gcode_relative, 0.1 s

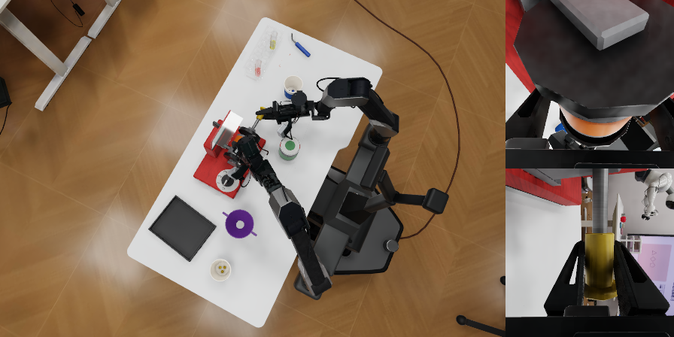R 472 -134 97, 85 47 -25, 28 -1 96, 24. L 470 24 103, 53 -34 -78, 82 -2 57, 80. Camera 254 331 1357, 11 -20 -97, -89 -46 -1

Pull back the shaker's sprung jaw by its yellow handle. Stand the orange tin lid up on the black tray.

T1 G91 G1 X0.0 Y0.0 Z0.0 A0.0 B0.0 C0.0 S9.0
T2 G91 G1 X-2.3 Y1.2 Z3.6 A0.0 B0.0 C0.0 S68.1
